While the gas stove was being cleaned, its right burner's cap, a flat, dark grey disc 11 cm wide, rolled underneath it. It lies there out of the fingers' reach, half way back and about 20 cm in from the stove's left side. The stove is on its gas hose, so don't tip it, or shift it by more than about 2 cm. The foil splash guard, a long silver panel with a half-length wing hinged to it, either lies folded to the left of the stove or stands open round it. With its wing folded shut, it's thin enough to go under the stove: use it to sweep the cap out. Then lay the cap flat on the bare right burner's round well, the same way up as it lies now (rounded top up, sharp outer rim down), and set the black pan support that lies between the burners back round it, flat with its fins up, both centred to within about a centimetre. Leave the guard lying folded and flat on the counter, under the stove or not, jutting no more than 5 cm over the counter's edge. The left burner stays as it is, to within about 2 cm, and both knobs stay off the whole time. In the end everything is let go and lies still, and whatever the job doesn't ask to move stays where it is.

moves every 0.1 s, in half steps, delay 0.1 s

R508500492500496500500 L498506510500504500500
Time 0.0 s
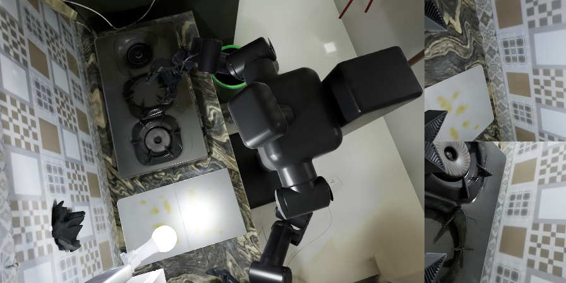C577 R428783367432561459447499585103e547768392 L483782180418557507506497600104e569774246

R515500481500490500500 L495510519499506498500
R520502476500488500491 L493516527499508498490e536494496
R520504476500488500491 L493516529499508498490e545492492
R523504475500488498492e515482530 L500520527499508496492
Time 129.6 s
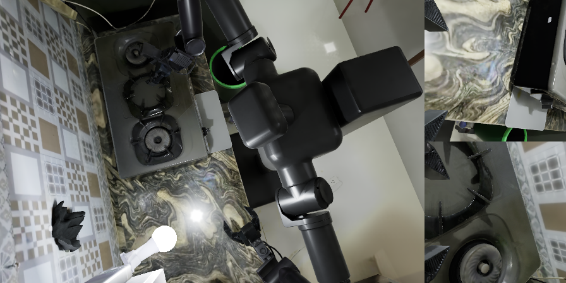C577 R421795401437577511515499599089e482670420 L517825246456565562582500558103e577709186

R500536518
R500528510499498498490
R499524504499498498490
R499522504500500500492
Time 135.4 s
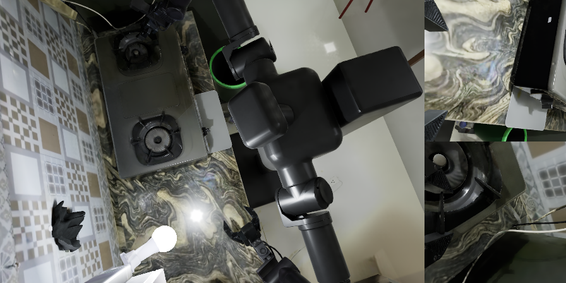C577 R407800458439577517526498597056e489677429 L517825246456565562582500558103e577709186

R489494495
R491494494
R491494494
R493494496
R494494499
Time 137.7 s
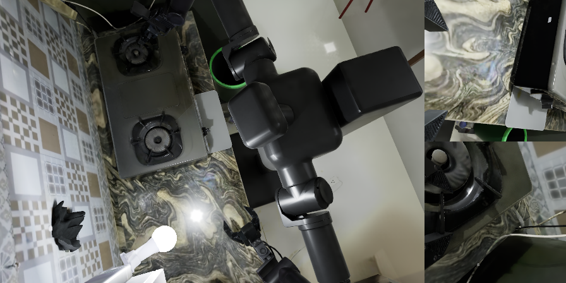C577 R405807457438577517525499597056e490686431 L517825246456565562582500558103e577709186

R504504501
R504502501
R501502502
R501502502500502500527
R502502500500502500527
R502504499500500500523
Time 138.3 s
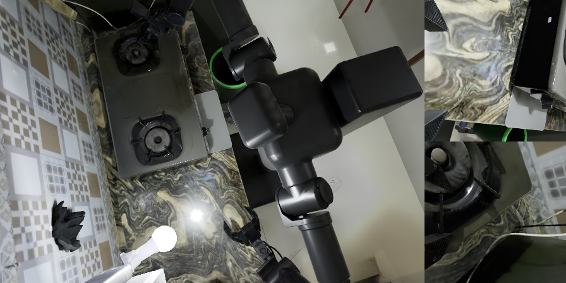C577 R405807458438576517526499597066e490686431 L517825246456565562582500558103e577709186

R504504499499500498509
R504504499
hold
hold
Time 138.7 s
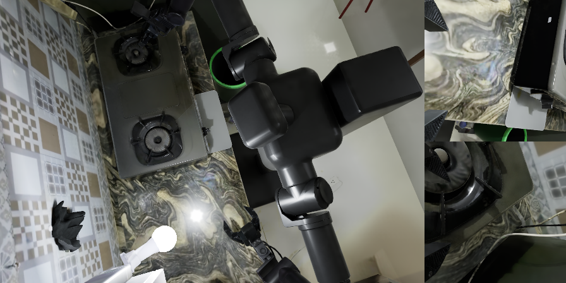C577 R406808457439577517526499597082e490685431 L517825246456565562582500558103e577709186

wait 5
R502486500
R504474501
R511454505501498502500
R521440507
R548438507503492505505
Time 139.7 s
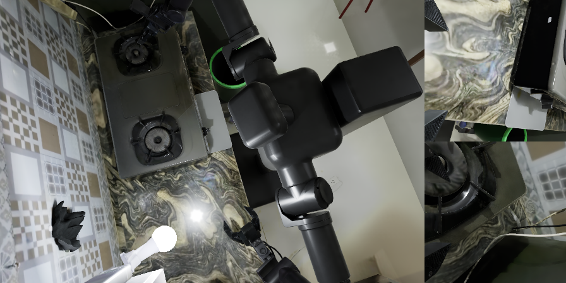C577 R406800457437576516525500597082e490679430 L517825246456565562582500558103e577709186

R570440507503484511505
R586460509502484509510
R582468512502486509507
R574470510502486509505
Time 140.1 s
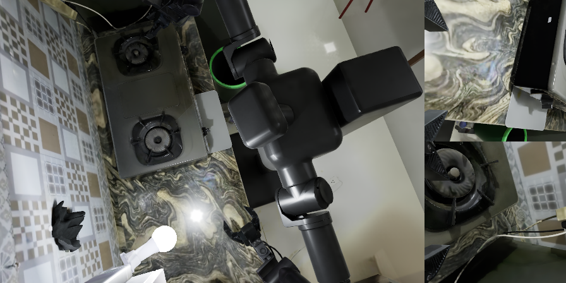C577 R418789456430571509513500599089e493669427 L517825246456565562582500558103e577709186

R572474509502488509507
R562478509502490507506
R554484507501494504505
R542486506501494504500e520498509
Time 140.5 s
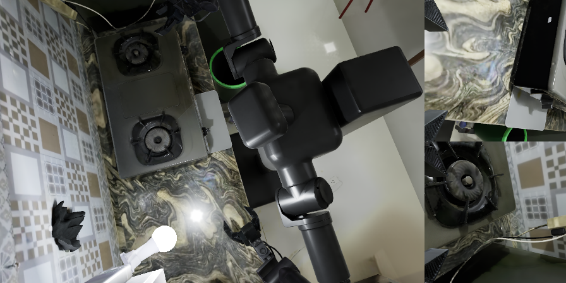C577 R429783457425566503504500600096e496667428 L517825246456565562582500558103e577709186

R534488506501494502500e518498509
R523492508
R519494505500498502500
R518494502
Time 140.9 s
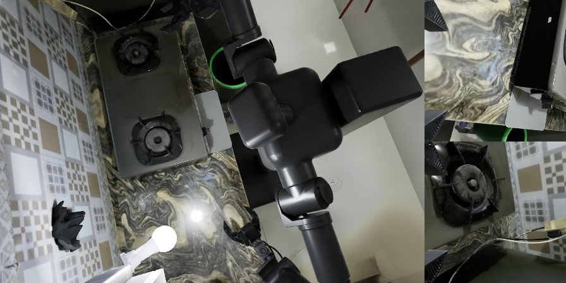C577 R434780457423564500500499600098e499667429 L517825246456565562582500558103e577709186

R519498505500498502500
R516498502
R518498502500498500500
R516496502
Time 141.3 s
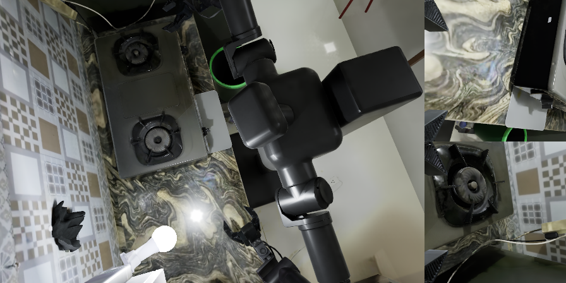C577 R437779457422562499498500600098e500667430 L517825246456565562582500558103e577709186

R516496504501498502500
R512496503
R512504503
R506502501
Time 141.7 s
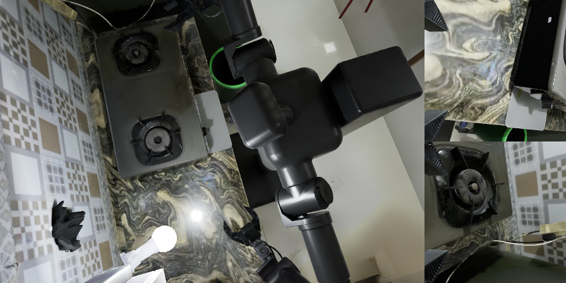C577 R438778457421561498496499600098e500668430 L517825246456565562582500558103e577709186

R506502501
R506502501
R506502501
hold
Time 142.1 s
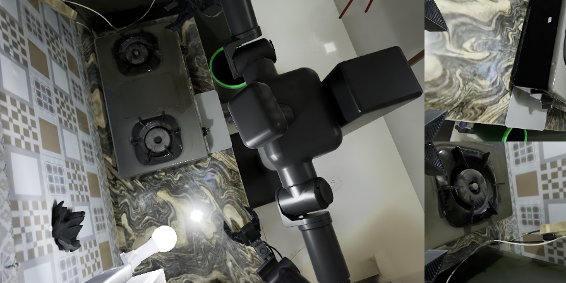C577 R439778457421561498496499600098e500668430 L517825246456565562582500558103e577709186

hold
hold
hold
hold
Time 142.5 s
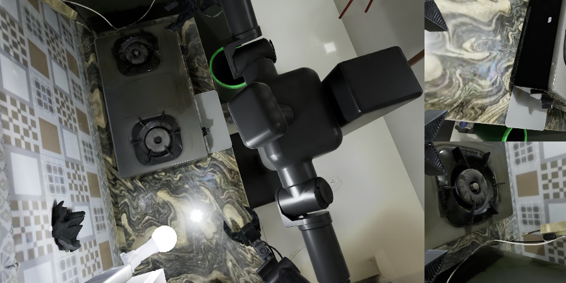C577 R439778457421561498496499600098e500668430 L517825246456565562582500558103e577709186

hold
hold
hold
hold
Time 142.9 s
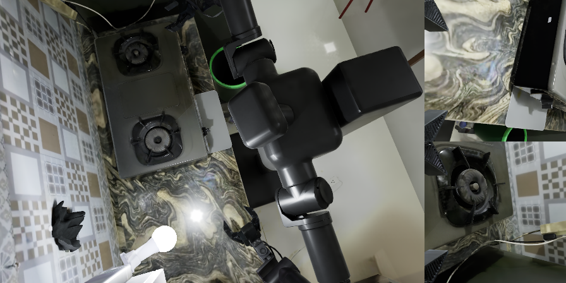C577 R439778457421561498496499600098e500668430 L517825246456565562582500558103e577709186

hold
hold
hold
hold
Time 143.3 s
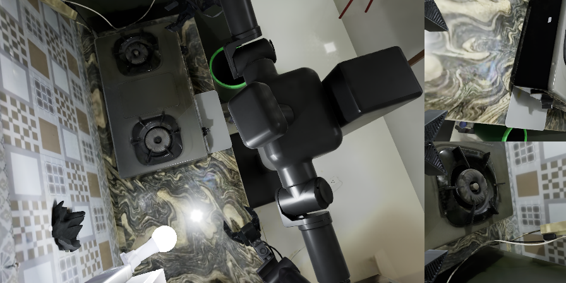C577 R439778457421562498496499600098e500668430 L517825246456565562582500558103e577709186

done
